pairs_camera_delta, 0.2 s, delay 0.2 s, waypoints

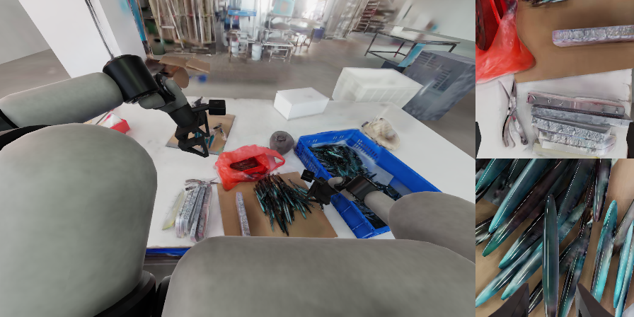R 312 167 699, -37 49 79, 51 -60 61, 28. L -97 -45 480, 38 61 69, 9 72 -68, 89. Base. Camera 676, 4 -69 -72

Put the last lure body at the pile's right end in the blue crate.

R: position x=-2 y=-1 z=+1 | L: position x=+0 y=+1 z=+0 rotation rx=-0.3 ry=+0.0 rz=+0.0 | base forward=+0 left=+0 turn_left=-0.1
